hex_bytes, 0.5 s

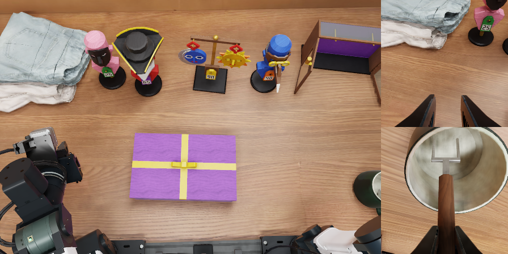R 493 767 153, -8 98 19, -93 0 -38, 14. L -293 694 193, -17 57 80, 98 -1 22, 22. Camera 899, 0 94 33, 100 0 0

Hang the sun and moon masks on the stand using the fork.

820801867800800800FFF800800800800800800C2C
